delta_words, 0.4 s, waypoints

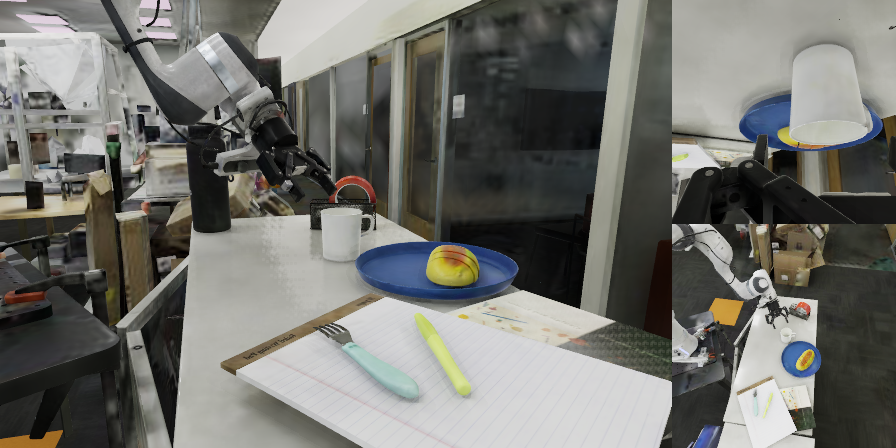R -31 133 821, 59 69 -42, 58 0 81, 88. Camera 238, 0 22 98, 100 0 0

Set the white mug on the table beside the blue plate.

R right 42 down 59 near 19 tipaway 0 close 1
